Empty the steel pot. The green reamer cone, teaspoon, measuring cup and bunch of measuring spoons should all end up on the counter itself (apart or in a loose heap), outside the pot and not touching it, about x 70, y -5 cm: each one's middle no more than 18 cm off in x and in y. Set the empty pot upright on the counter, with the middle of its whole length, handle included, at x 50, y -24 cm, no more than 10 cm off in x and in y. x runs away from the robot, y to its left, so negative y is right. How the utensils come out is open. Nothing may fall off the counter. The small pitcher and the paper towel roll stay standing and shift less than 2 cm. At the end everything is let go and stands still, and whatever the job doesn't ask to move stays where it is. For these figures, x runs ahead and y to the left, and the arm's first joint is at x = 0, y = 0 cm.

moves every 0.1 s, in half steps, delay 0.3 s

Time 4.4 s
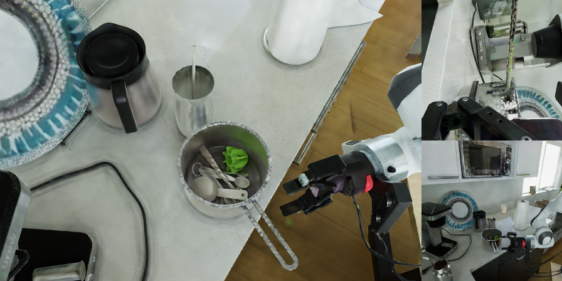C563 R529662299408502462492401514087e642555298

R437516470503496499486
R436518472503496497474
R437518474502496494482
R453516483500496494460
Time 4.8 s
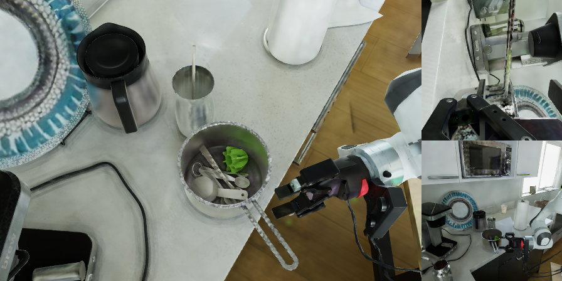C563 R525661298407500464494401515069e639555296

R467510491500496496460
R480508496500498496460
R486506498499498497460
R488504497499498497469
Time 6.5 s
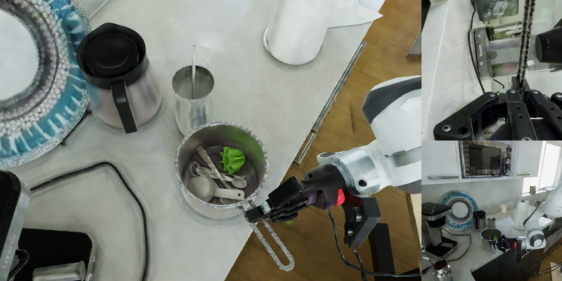C563 R516664294408502462492401514005e631558288

R491390479468468483496
R494382478466468482496
R498404484476476490496
R500426489485486500496
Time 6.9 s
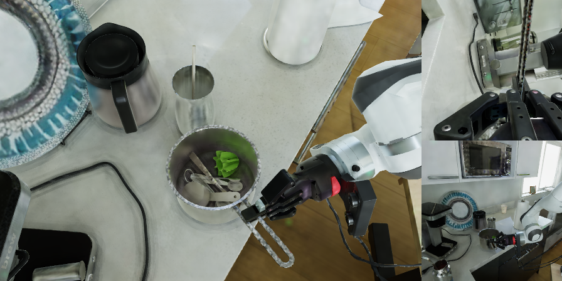C563 R514659292413508451480404520004e635556292

R503446493491492505496
R507458494494496509496
R506458496496496509496
R504458495496496509496
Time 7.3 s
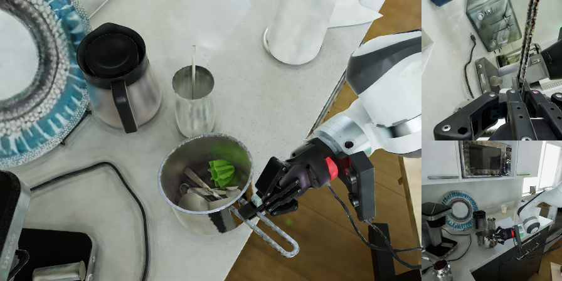C563 R513650291419510442469409528004e640555296

R504458495496496509496
R503464497497498507496
R503476497498498506496
R502490494
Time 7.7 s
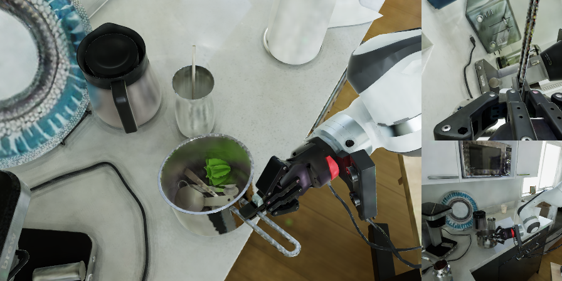C563 R513649290420509441469409528004e641555296

R502502494
R501510492
R500512494
R502512496
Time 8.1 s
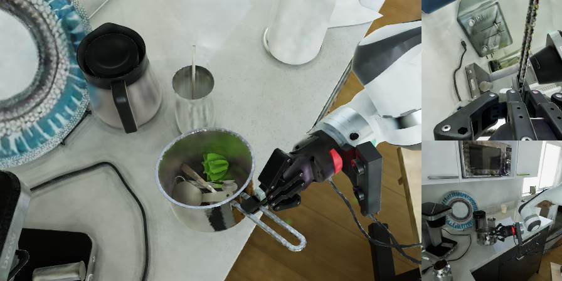C563 R513644291420505441472409530004e644555299

R500510500
R498508504
R498506506
R497504503
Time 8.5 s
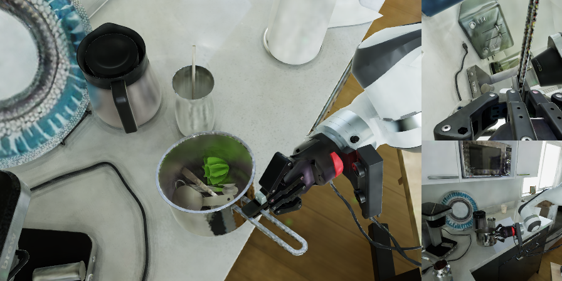C563 R514644289420505440471409530004e644555299

R497502503
R497500501
R496498500
R496496500
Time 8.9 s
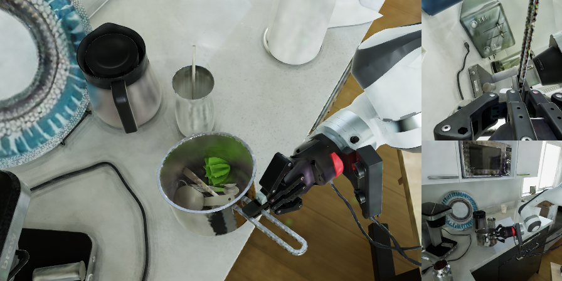C563 R514645290420506440471409530004e644555298

R496496500
R496496500
R496496500
R496496500
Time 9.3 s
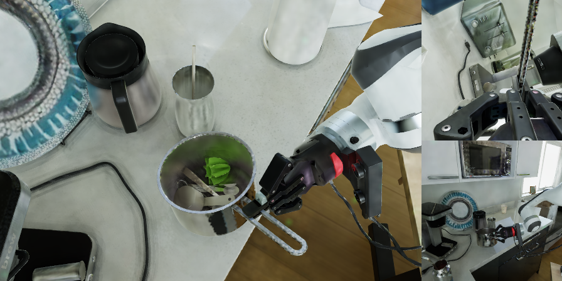C563 R514646290420506440471409529004e644555298

R497496501
hold
hold
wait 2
R486482497487504490496
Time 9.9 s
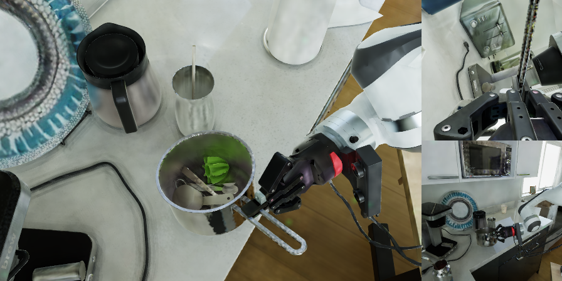C563 R514645290420506440471409529004e644555298

R473464493475510481496
R459452490464512472496
R453446489460514466496
R453446489458516466496
R454450492456516465496
R457458495454516464496
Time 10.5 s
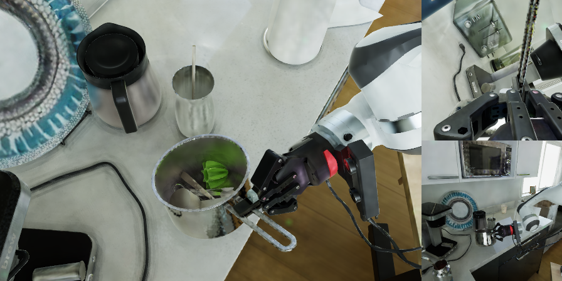C563 R510642289418506442466415540004e644555298

R458464498454516464496
R456474502453518466496
R456480502453518466496
R455488503452518465496
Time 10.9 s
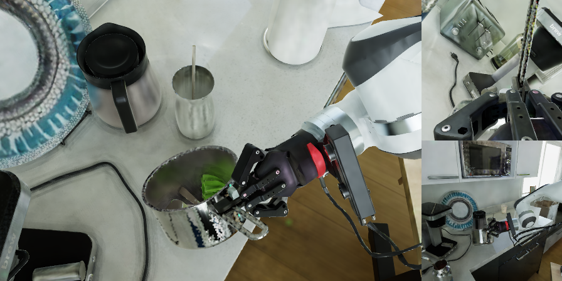C563 R502635288416507447457431558004e645554298

R455496503452518465496
R455502505452518465496
R455508505452518465496
R456514508452518465496
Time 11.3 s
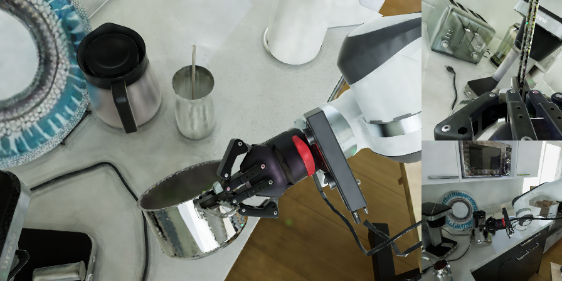C563 R496631288413507452455452575004e644554296

R455518510451520467496
R457524511450520469496
R458528513448520468496
R462528513447518470496
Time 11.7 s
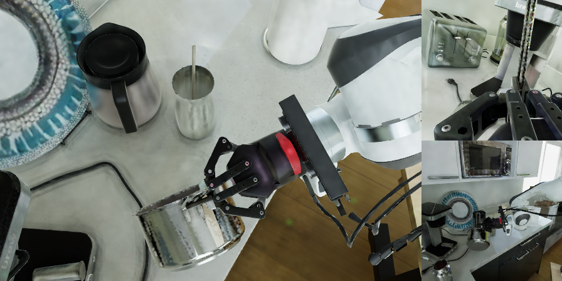C563 R491630289410508456456476587004e640555293

R464524514445518471496
R465518527444520473496
R468514541443520475496
R470514563443520477496
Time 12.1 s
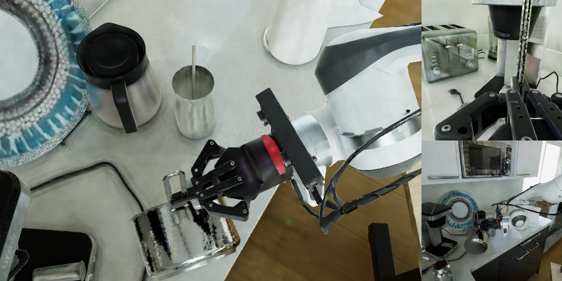C563 R486633291408509462462502592004e635556289

R474516580442520479496
R478522591439518480496
R480528591438518482496
R484536588438518482496
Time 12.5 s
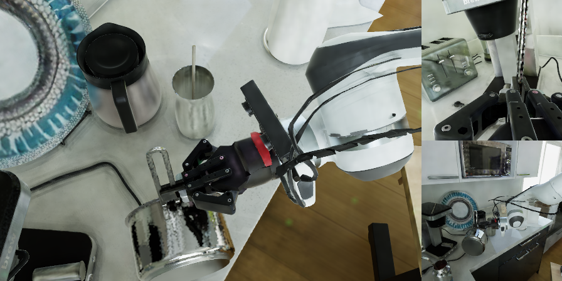C563 R482635296406509467471527592004e631558286

R487542585438518482496
R489550580438516483496
R493554577435516484496
R495542545449512488496
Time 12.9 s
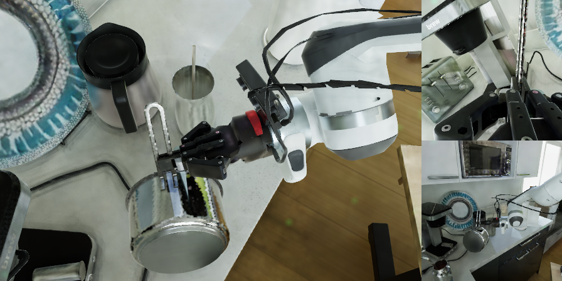C563 R480637309404508473481551584004e626560285

R496528516461508489496
R495504476473504491496
R494484452479500494496
R499454422498494495496
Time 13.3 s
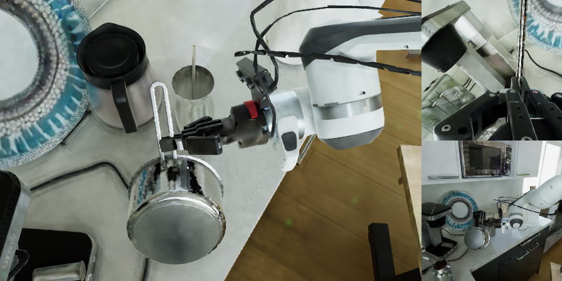C563 R479643318403506478488569571004e620563285

R509430402514492497496
R521410394529490499496
R535402393537486500496
R548406403540484501496
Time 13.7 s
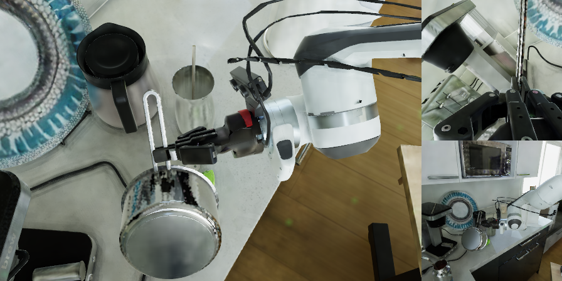C563 R477641311403505475486570570004e621562284

R557412413542484504496
R550444445528490501496
R542476470514494497496
R535504488503496493496
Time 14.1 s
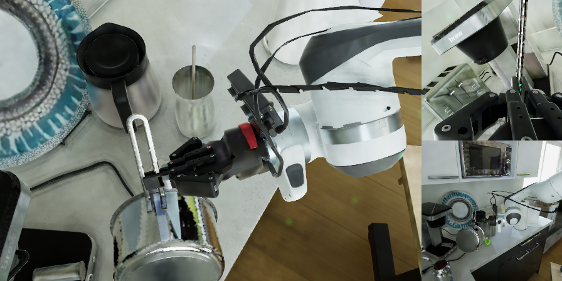C563 R478626295405507470478553582004e631557287

R531520498499498491496
R527526498498498488496
R525522497497500490496
R520514497497500492496
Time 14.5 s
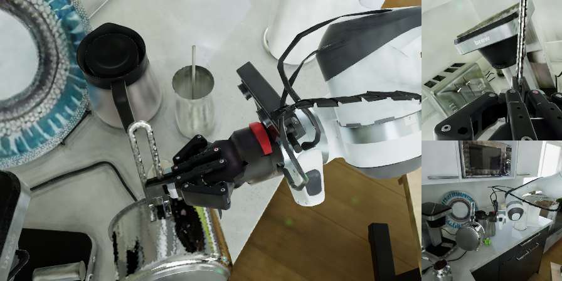C563 R480618290406506468473544586004e638555290

R517504496496500494496
R510498496495498496496
R503496497
hold
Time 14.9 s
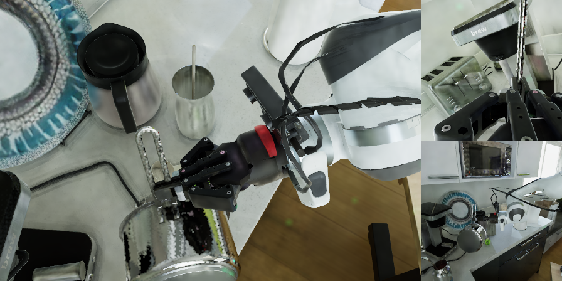C563 R483621290406509468475544586004e640555291

hold
R496504500
R496504500
R496504500
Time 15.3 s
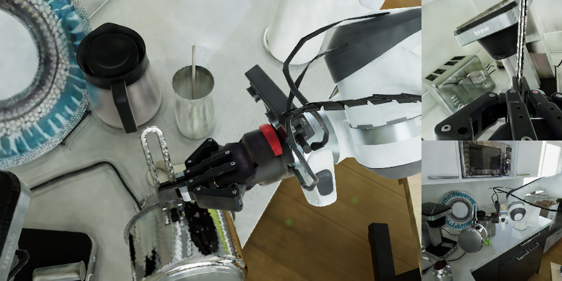C563 R484620290406510467475546585004e641555292

R495504502
R495504502
R495504502
R495504502
R495502502
R495500502
R495498502
R497496503
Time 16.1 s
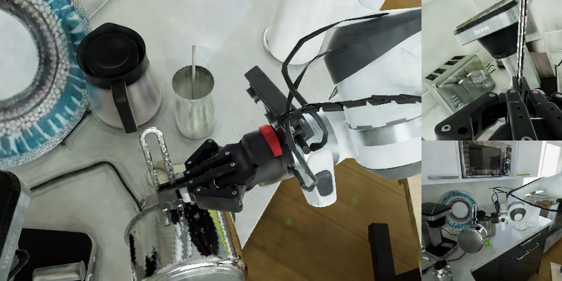C563 R484621289406510467475546585004e641555292

R497496503
R495496502
R496496500
hold
hold
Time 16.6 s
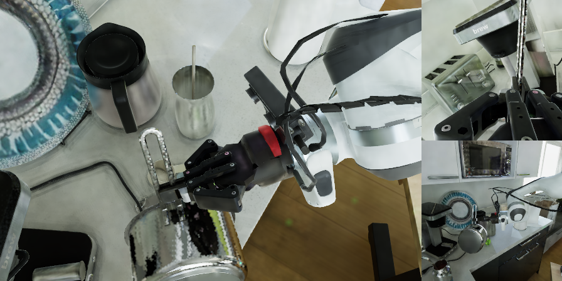C563 R484621290406510467475546585004e641555292

hold
hold
hold
hold
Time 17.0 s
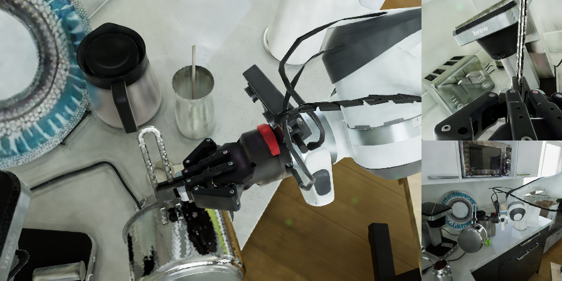C563 R483621290406510467475546585004e641555292

hold
R526496515510496506496
R552492532523492513496
R564490539526492517496
R586488548530490521496
R602488548534488522496
R594488534530488521496
R599488532532486522496
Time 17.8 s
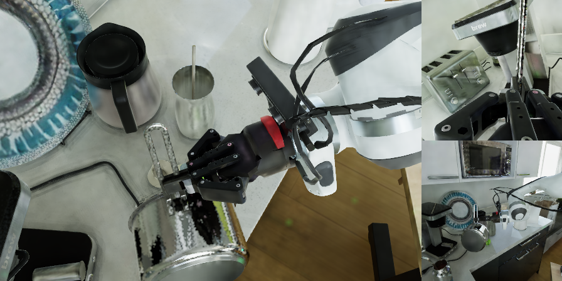C563 R486622294407511466472537589004e643554294

R603488529534484522496
R589490521528486520496
R593484525531486524496
R596478528535484525496
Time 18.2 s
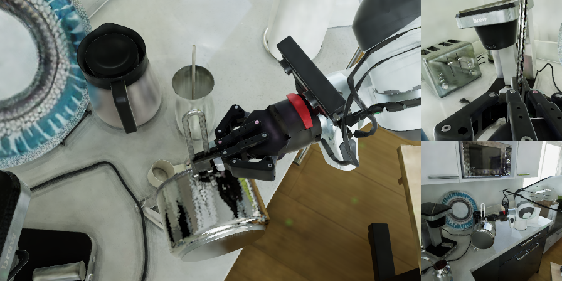C563 R496622301408511463465519592004e651554300

R585478519530486523496
R589474525531486525496
R595474528534484529496
R580480520529486525496
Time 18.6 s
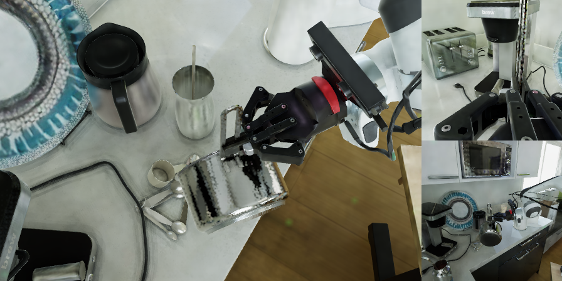C563 R506622307410512459459502591004e660554304

R585482526532486528496
R588486527536484530496
R573488517528486527496
R577490523531486530496
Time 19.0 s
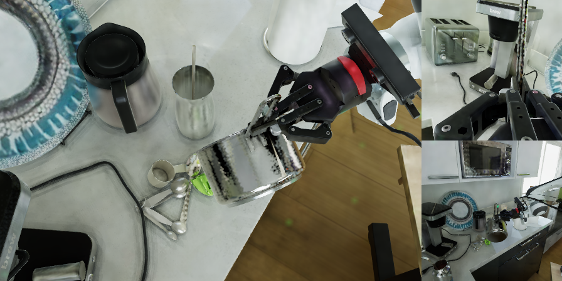C563 R515620314411512455454484587004e669555307

R580494526537484532496
R586500533541482536496
R590502539544482540496
R588506538544480540496
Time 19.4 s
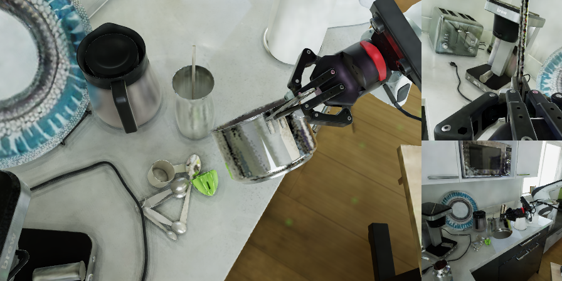C563 R524620320413511452451467581004e676557309

R585510536545480542496
R578522532545480542496
R570532529545482542496
R560548527544482541496
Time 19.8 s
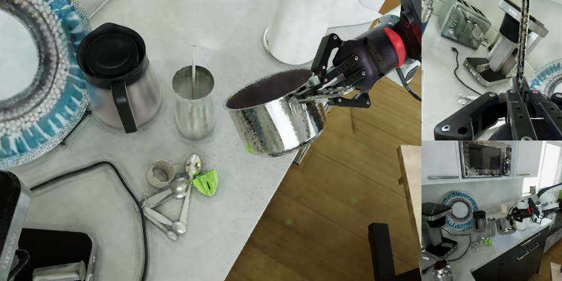C563 R535623329416510447451445567004e680558310

R549560522543482539496
R533554514536484534496
R524558510537484532496
R521562511538484533496
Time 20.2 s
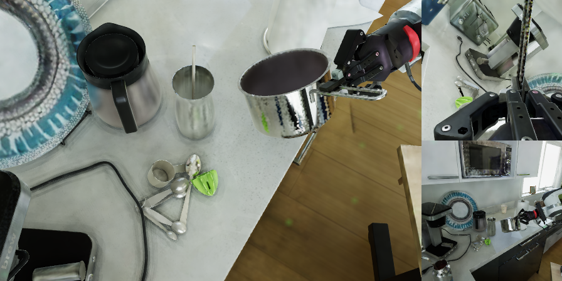C563 R546629335418508443457425551004e680559312

R520558510535484531496
R520564510536484534496
R522564509537484537496
R519552506533486537496
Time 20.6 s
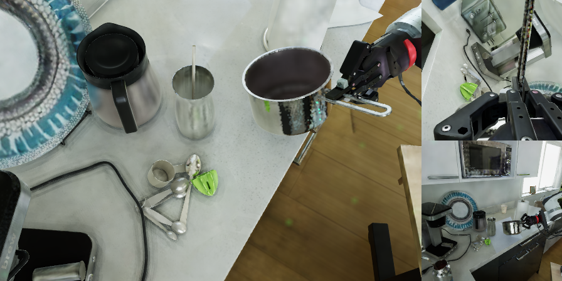C563 R551641339421507439464414537004e673559316

R516544502527488539496
R510536502525488540496
R506530500523490539496
R502526501520492536496
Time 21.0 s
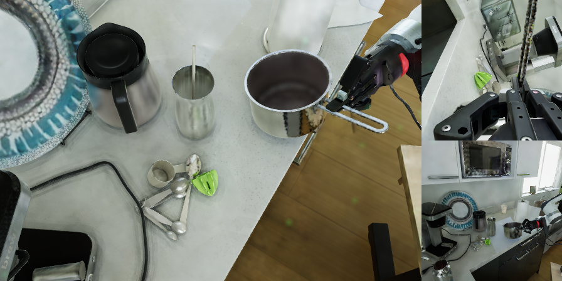C563 R555653341424511435469407520004e669561324

R499516497513494531496
R495512496509496525496
R493510495507496520496
R492512493507496516496
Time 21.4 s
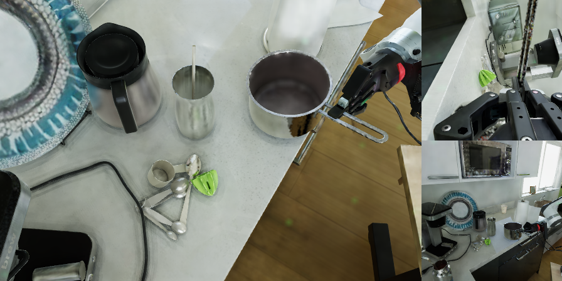C563 R558659342426509433479403510004e673567332

R492512493507496514496
R493514491506498513496
R495518491506498511496
R497518492506498511496
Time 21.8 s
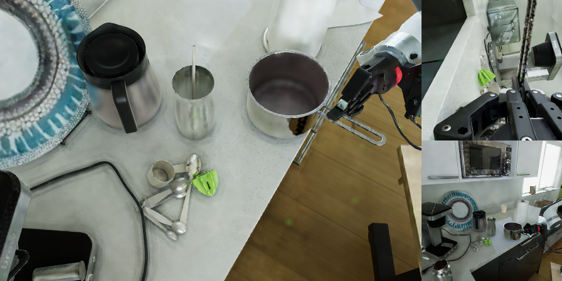C563 R558661342426507433483402509004e675571337

R497514492504498510496
R497510492504498510496
R497508492505500509496
R497506492505500509496
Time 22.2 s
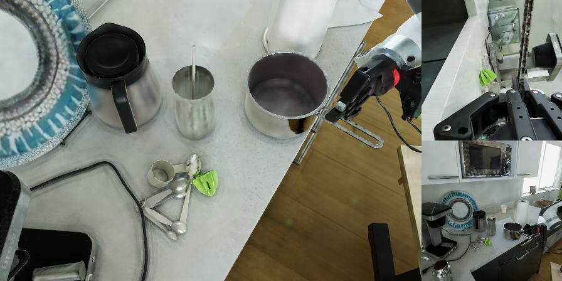C563 R557663342427506432484402508004e675572338

R497506492505500509496
R497504490505498509496
R497504490504498506496
R499504491
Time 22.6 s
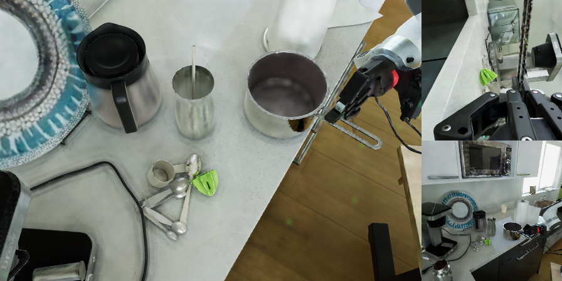C563 R557664342427506432485401508004e676573339

R500504494
R502504494
R502504496
R503502497
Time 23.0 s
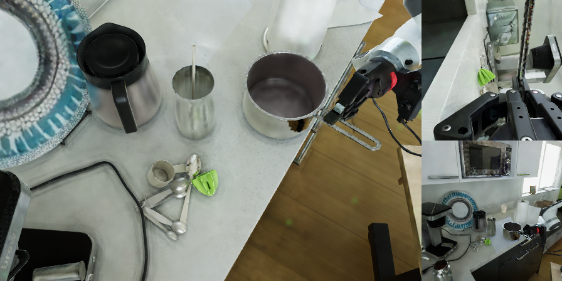C563 R557664342427505432488401507004e677574340

R503502497
R503502497
R503502497
R503502497
R503502497
R503502497
R503502497
R503502497
R503502497500500500530
R503502497500500500530
R503502499500500500528
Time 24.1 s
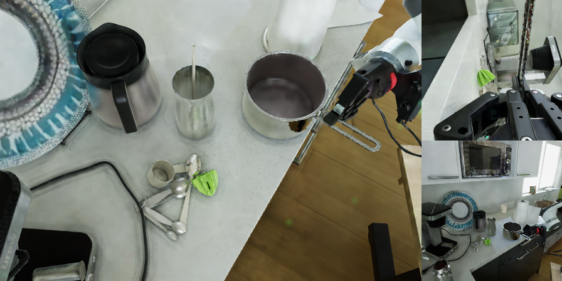C563 R557664341427505432488401506004e677574341

R500500504500502500520
R498498510500502500512
R498496510
R498496510
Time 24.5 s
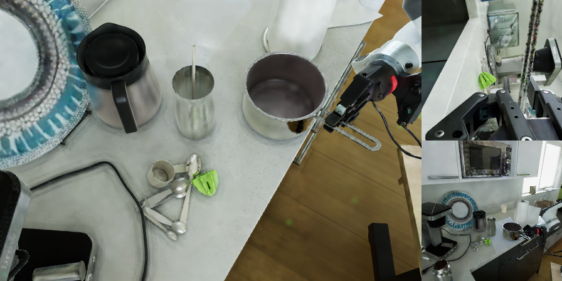C563 R557665340427504431488401506027e677574341

R497494507
R497494507
R496494505
R496496505
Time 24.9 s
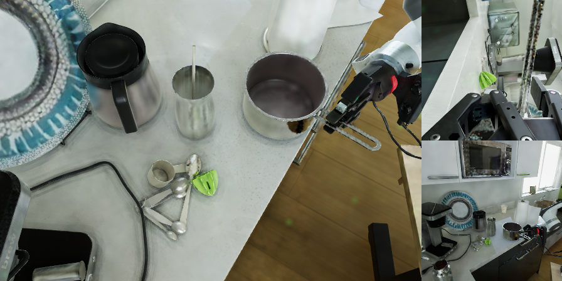C563 R557665340427505432488401506035e677574341

R497496501
R497496501
R522496515498500499508
R547494534498500499508
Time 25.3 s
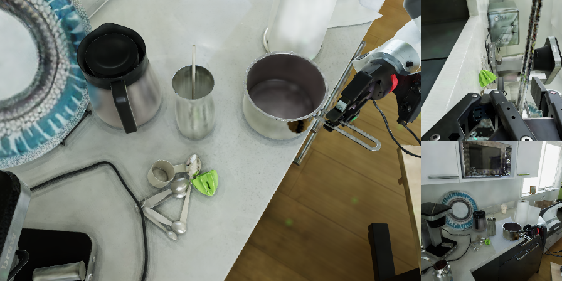C563 R557665341427505432488401506035e677574341

R559494541498500499506
R576484546498498499509
R580476541496498498509
R577470533497496497507
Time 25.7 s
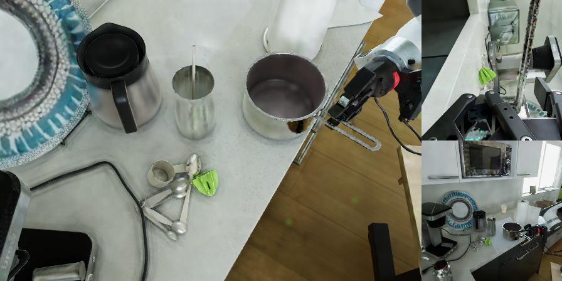C563 R559664344426505433489401505043e678574340

R556478521
R547448512500496496508
R542416508500494496508
R532428502500494494506
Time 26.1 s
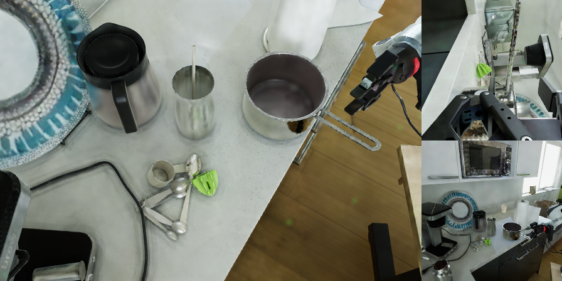C563 R570661351425503434490401506052e683574337

R522454500501496492500
R509484493499498491500
R503494488498498495500
R500494489
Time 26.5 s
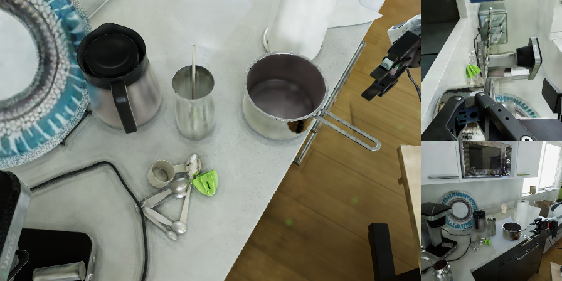C563 R575652354426503433491401506061e685570332

R500494489
R499496491
R499498493
R500498496
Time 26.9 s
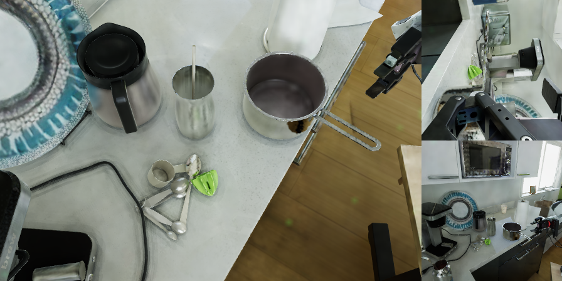C563 R576651354427505432489401505061e683568329

hold
hold
hold
hold
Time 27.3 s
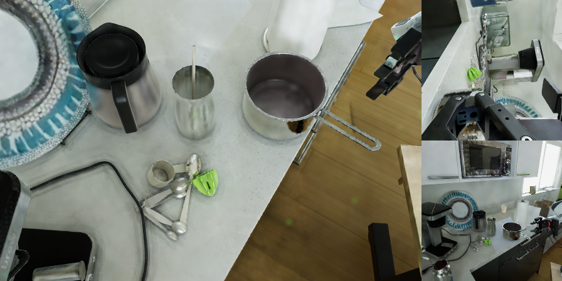C563 R576651352427505432488401506061e683567329

hold
hold
hold
hold
